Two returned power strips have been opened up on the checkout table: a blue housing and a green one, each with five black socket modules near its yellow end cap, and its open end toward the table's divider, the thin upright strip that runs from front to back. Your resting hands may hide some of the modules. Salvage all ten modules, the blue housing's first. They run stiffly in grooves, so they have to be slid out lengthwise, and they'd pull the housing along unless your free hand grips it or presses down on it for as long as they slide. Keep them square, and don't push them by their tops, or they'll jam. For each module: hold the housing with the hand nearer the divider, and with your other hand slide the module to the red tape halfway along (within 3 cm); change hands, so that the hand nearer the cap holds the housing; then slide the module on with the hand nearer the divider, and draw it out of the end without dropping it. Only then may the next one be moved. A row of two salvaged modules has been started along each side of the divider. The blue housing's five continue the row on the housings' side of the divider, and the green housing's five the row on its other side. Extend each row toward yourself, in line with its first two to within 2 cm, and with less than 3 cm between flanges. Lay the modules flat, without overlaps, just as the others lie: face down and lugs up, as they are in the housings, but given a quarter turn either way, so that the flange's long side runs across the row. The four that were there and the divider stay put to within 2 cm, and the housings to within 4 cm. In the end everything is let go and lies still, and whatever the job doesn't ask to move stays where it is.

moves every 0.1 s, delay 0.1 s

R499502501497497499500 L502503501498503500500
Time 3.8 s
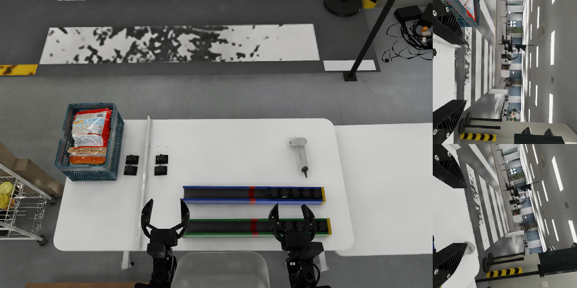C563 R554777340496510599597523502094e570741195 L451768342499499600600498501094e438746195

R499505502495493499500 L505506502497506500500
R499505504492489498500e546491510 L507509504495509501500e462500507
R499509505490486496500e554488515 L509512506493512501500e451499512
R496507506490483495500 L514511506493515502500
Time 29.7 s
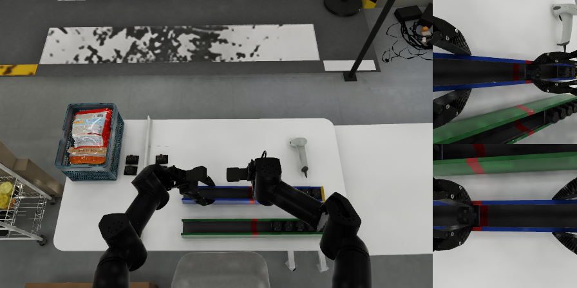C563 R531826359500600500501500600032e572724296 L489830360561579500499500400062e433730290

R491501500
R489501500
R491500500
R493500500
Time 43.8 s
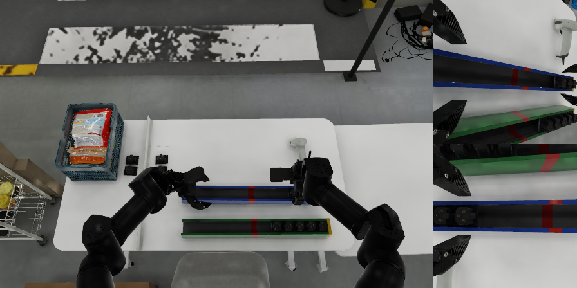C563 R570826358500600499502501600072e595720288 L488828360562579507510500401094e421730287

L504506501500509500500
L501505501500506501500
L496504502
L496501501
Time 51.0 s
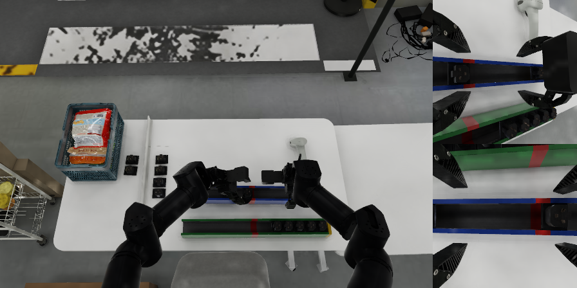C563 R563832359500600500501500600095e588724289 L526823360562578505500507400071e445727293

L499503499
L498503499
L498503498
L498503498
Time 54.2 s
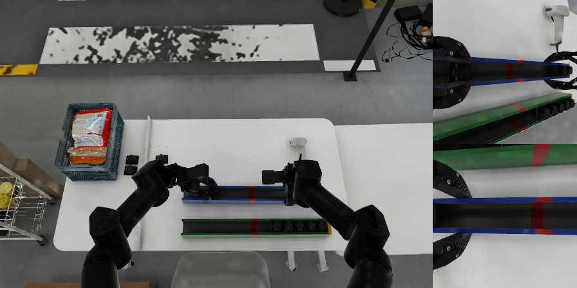C563 R564833359500600500502500600062e588724289 L489824360561579500498501400032e424727291

L469501501
L466500501
L467501501
L467501502
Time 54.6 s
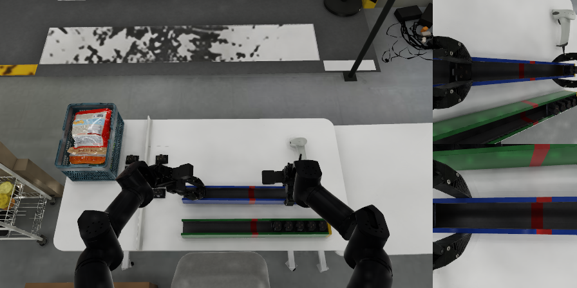C563 R564833359500600500502500600062e588724289 L476824360561579500498501400032e419726290

L466500501501499500490
L467501502
L467501501502499500490
L467501500503500500490
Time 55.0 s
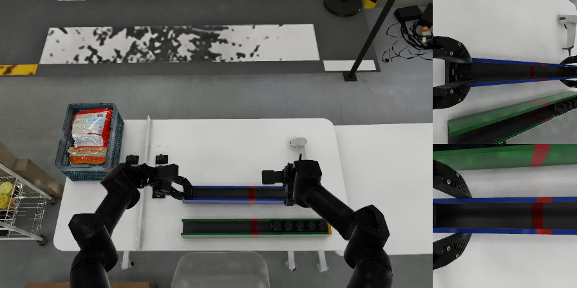C563 R564833359500600500502500600062e588724289 L464823360562579501499503400032e416726289

L467502501
L468498500502499500490
L467495499502499500490e487499494
R503500500 L469492499501493501490
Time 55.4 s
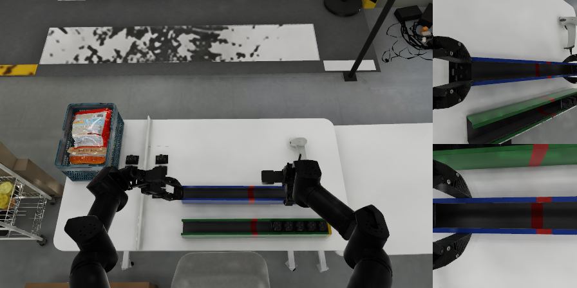C563 R563833359499600500501500600062e588724289 L453823359562578503497506400032e413726287

R505500500 L479489500500487501490e445492470
R497500500 L498487493500487499490
R496500500 L503488493500485498490
R497500500 L497493492499483498490
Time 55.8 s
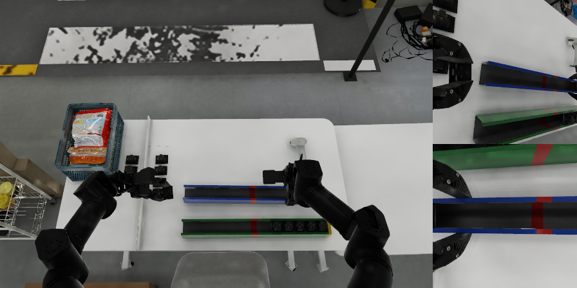C563 R564833359500600500502500600062e588724289 L444820359559579515517506402032e396723277

R497500500 L496495492499482499490
R498500500 L494499492499482499490
L494500492499482499490
L492502492499481499490
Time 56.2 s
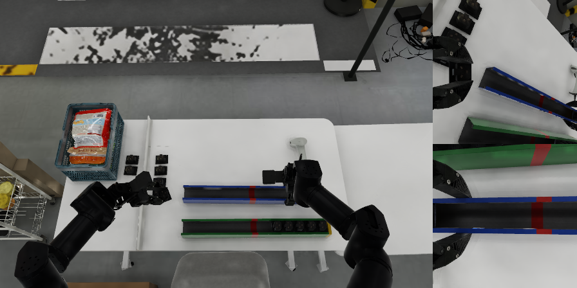C563 R564833359500600500502500600062e588724289 L441819357554579530543505410032e386721267

L493502492499482499490
L493503492499482499490
L493503493499482499490
L492504493499482499490
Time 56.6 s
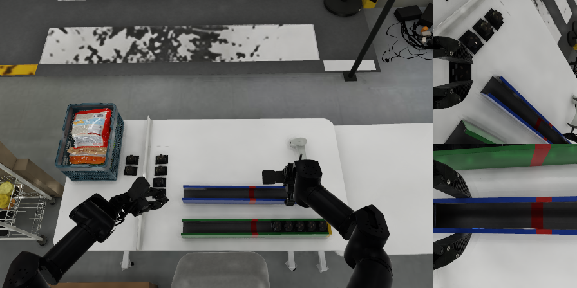C563 R564833359500600500502500600062e588724289 L437820355544579543567503426032e382720260

L492504494499482499490
L492506494499482499490
L492506495500482499490
L493508496500481499490
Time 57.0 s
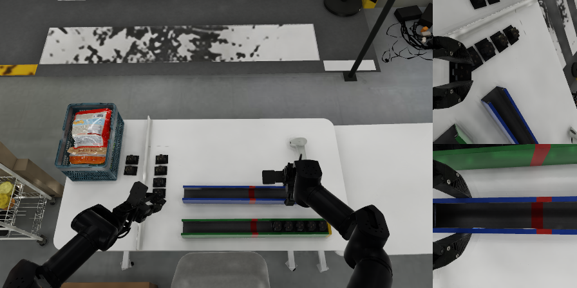C563 R564833359500600500502500600062e588724289 L433823353531579553585502447032e381722255

L495509497500481499490
L499510499500482498490
L500510500500482498490e513520491
L500511501500481499490e516523491
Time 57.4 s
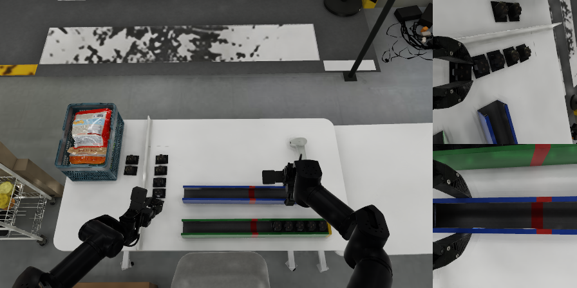C563 R564833359500600500502500600062e588724289 L430827352516579560596501472032e383726251

L500511500499481499490
L501507501500489499490
L501505503500493499490
L498506503500493500490
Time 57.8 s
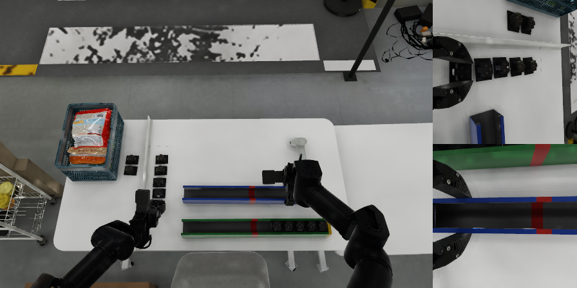C563 R564833359500600500502500600062e588724289 L430831352504579561600500493032e389733249

L500506502500493500490
L500504501500495500490
L501504502
L499505503
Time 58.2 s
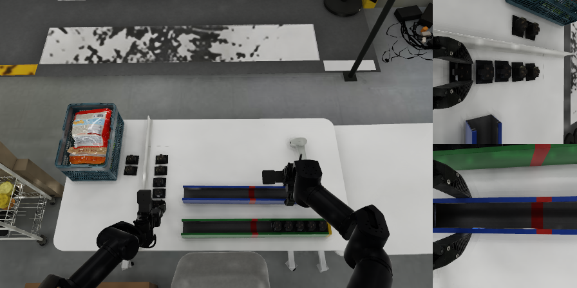C563 R564833359500600500502500600062e588724289 L430833352499579561600501500032e392736249

L499505502
L500502502
L501500502
L501499502
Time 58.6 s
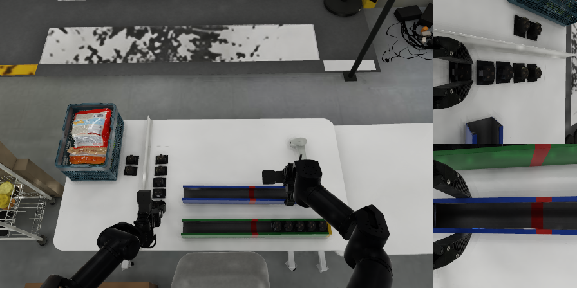C563 R564833359500600500502500600062e588724289 L430835353499579561600501501032e393737250

L501499502
L501499501
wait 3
R500499500500500500514 L501499500500500500540
R500499500500500500511 L501499500500500500540
R506494500500500500509 L500489500500500500540
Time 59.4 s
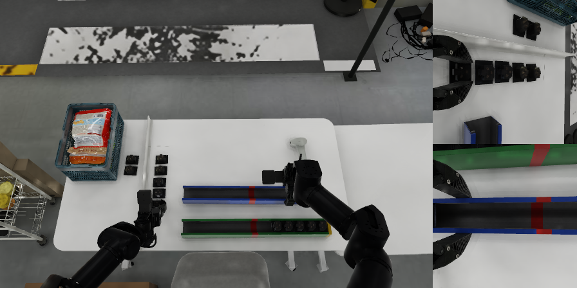C563 R563833359500600500501500600065e588724289 L430834353499579561600501501043e392736250

R513490499 L499479500500500500540
R523487500 L505470503501504500529
R527487500 L513468503500508500519
R523490500 L512474504500507500509
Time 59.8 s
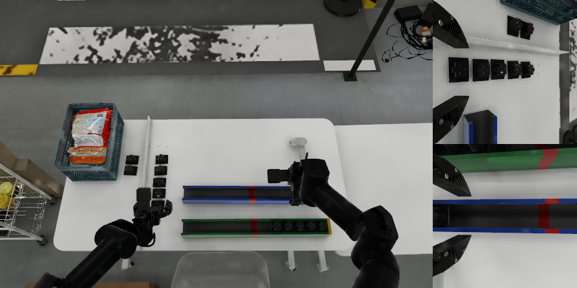C563 R570829359500600500501500600072e593722287 L432826353502579561600500497087e389733250

R520494499 L516484506501511500500
R521496499 L525494504501517500500
R522497499 L528498504500519501500
R517499499 L527500504500519501500
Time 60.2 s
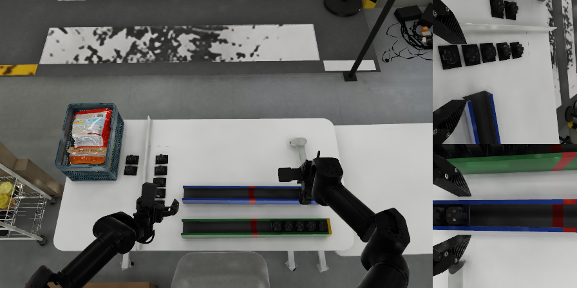C563 R578826359500600500501500600072e597719286 L441821354514579560597500477094e387730253

R508500499 L527500505500519500500
R504500499 L527501504499519500500
R501500498 L527500505500518501500
R501500498 L527499505500518501500
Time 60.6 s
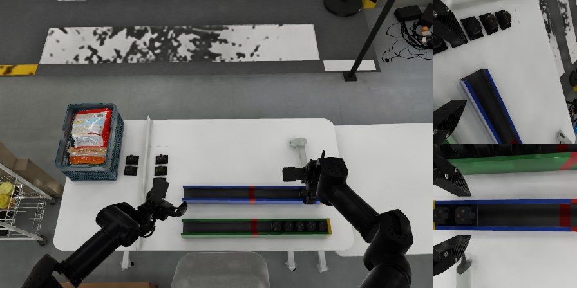C563 R581826359500600500501500600072e598719285 L453821356530579554587500451094e389729259

L528501504500519500500
R501501499 L527500506500519500500
L527501505500518501500
L527499506501518501500e515501519
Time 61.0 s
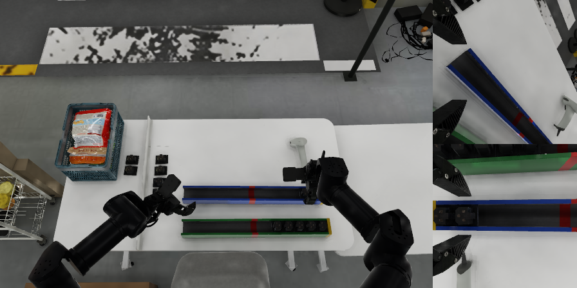C563 R581826359500600500501500600072e599719285 L465821357544579543570500428094e393728267

L527501505500519500500
L526502505500518500500
L524506506500518501500
L523509505500517501500
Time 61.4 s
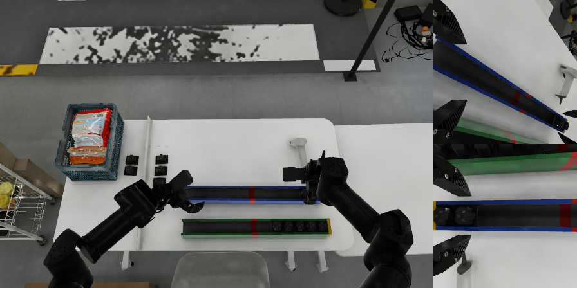C563 R581826359500600500502500600072e599719285 L477821358555579529547500412094e400729275

L512507504500510501500
L508508503500509500500
L509510503500512500500
L509511503500511501500
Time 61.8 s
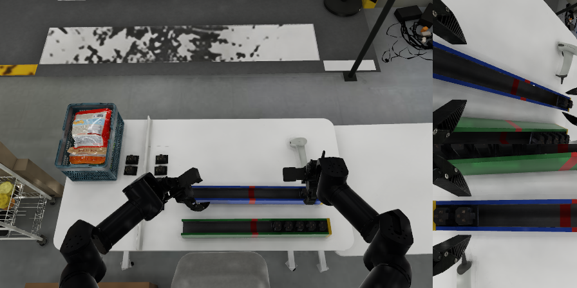C563 R581826359500600500501500600072e598719285 L484824359559578518529500404094e408729282

L502506503500505501500
L501505502500506501500
L503506501500509500500
L504506503500509500500
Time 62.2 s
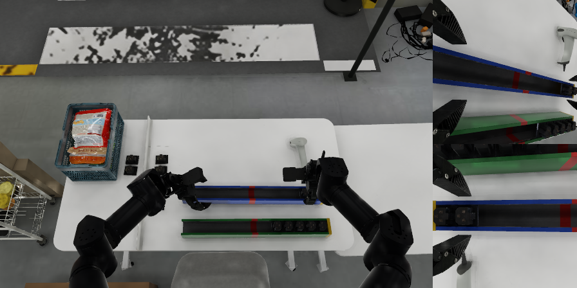C563 R581826359500600500501500600072e598719285 L487827359561579510517500401094e416729286

L501507503500508501500
L501506503500508501500
L502506502500509501500
L499505503500506501500
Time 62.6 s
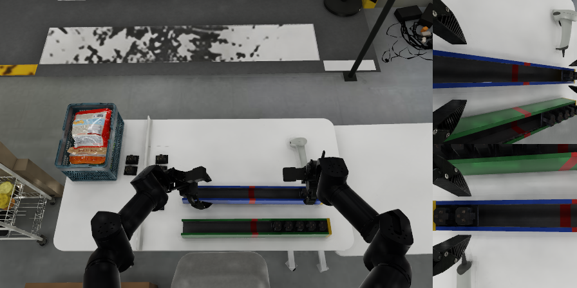C563 R581826359500600500501500600072e598719285 L489829359562578501502500400094e427729290

L496504503
L494503503
L498500502e496501499
L501499501e493501499
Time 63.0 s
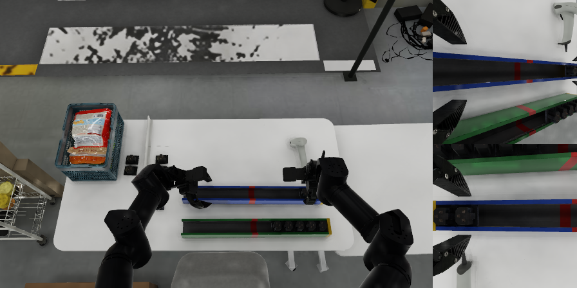C563 R581826359500600500501500600072e598719285 L488830359560580499498500400094e437728292

L504497502500497497500e492501499
Le492500499
L496502498
hold
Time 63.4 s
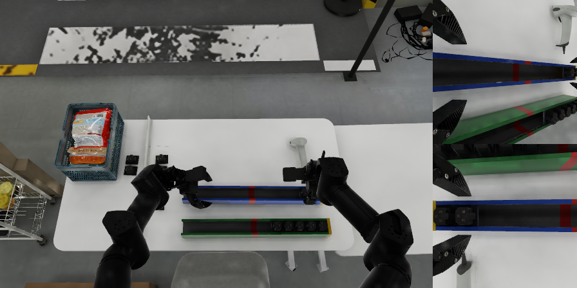C563 R581826359500600500501500600072e598719285 L489830360562578500500500400094e436729292

Le501499501
Le502500500
L498502500e503500500
L500500501e504500500
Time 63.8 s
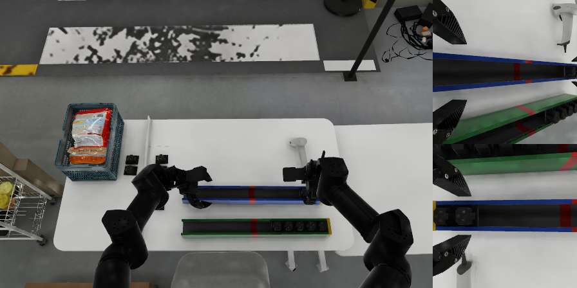C563 R581826359500600500501500600072e598719285 L489830360561579500499501400094e435729292

hold
hold
hold
hold
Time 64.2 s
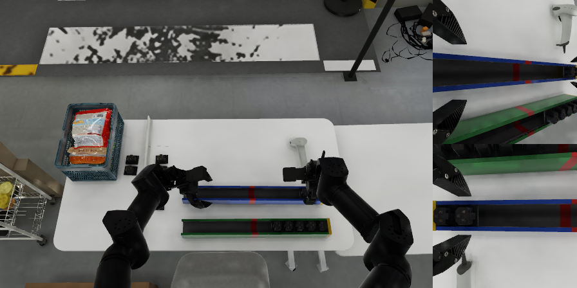C563 R581826359500600500501500600072e598719285 L489830360562579500500501400094e436729292

R501500500500500500460 L501499500500500500460
R502500500500500500460 L503498499500500500460
R501500500500500500460 L502499499500500500460
R501500500500500500460 L501500498500500500460
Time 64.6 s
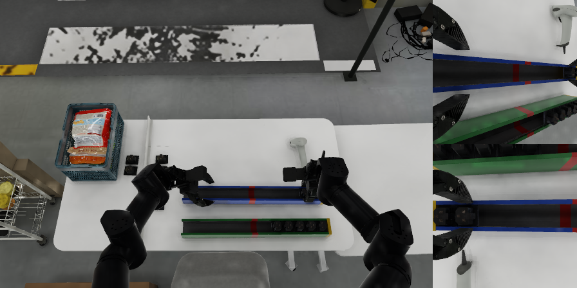C563 R581826359500600500501500600042e598719285 L489829360562579500500501400071e434729291

R501500500500500500465 L501500499500500500460
R501500500500500500469 L501500499500500500460
R490500500500500499469 L501500499500500500460
R479500500500500499469 Le504500501
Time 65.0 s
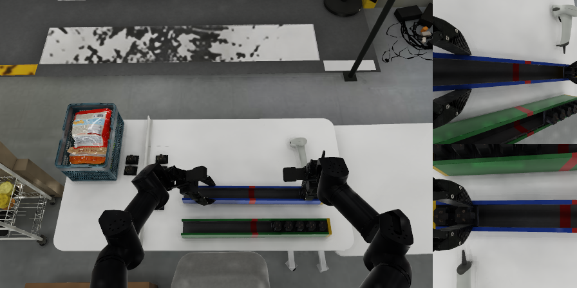C563 R581826359500600500502500600032e598719285 L489829360561579501500501400062e432729291

R464500500 Le505500501
R460500499 Le506500501
R468500499 Le506500501
R469500500 Le506500501
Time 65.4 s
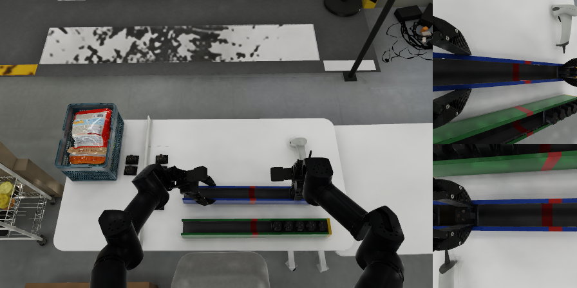C563 R569826359501600500502500600032e594721287 L490829360562579501500501400062e432729291

R467500500 Le506499501
R467500500 Le506499501
R468500500 Le507500501
R466499500 Le507500501
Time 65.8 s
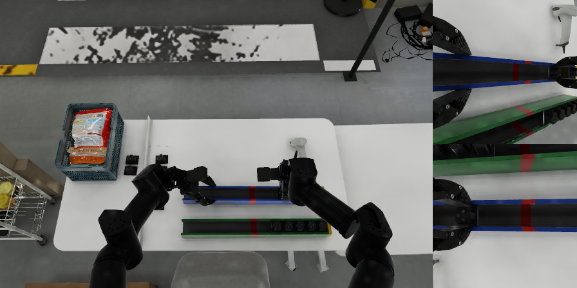C563 R558826359501600500502500600032e588723290 L490829360562579501500501400062e432729291

R468499499 Le507500501
R470500500 Le507500501
R467500501 Le507500501
R469499500 Le507500501
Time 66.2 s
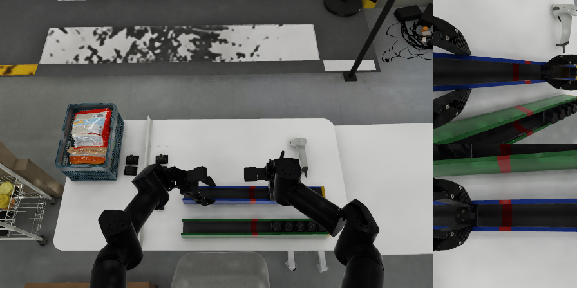C563 R546826359501600500502500600032e581725292 L490829360562579501500501400062e432729291

R472499500 Le507500501
R476500501 Le507500501
R475500500 Le507499501
R486500500 Le507499501
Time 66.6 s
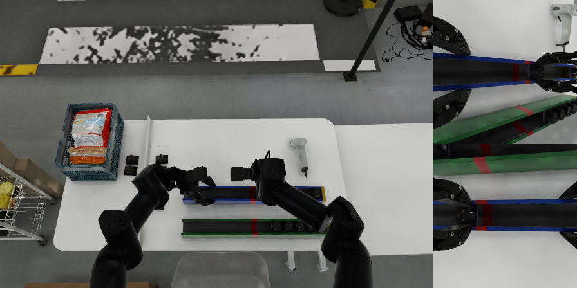C563 R534826359501600500501500600032e574726294 L490829360562579501500501400062e432729291

R489500500 Le507500501
R489500500 Le507500501
R487499500 Le507500501
R490499500 Le507500501
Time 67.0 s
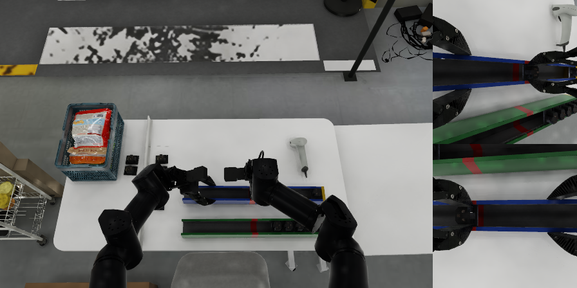C563 R529826359501600500501500600032e570727295 L490829360561579501500501400062e432729291

R492500500 Le507500501
R492500500 Le507500501
R492500500 Le507500501
R492500500 Le507500501
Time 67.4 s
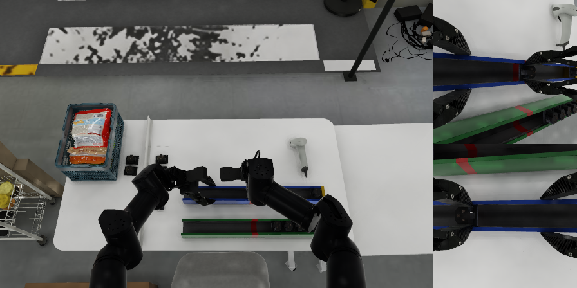C563 R526826359501600500501500600032e567727296 L490829360562579501500501400062e432729291

R494500500 Le507500501
R497500500 Le507500501
R499499501 Le507500501
Le507500501
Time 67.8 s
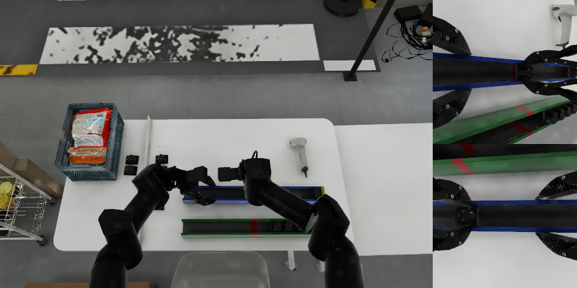C563 R524826359501600500501500600032e566727296 L490829360562579501500501400062e432729291

Le507500501
Le507500501
R500500500500500500540 L500500500500500500514e506500501
R500500500500500500540 L500500500500500500510e505499501
R511500500500500500540 L509495500500500500508e495498500
R523500500500500501540 L517489501e489497500
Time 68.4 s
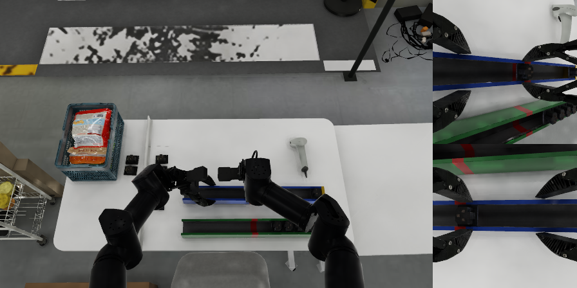C563 R525826359501600500501500600058e567727296 L490830359561579501500500400069e431728291

R534500499500501500529 L529484501502501499500
R535500499500501500519 L534484501
R530500499500500501509 L531487499
R531500499 L532491499502501499500
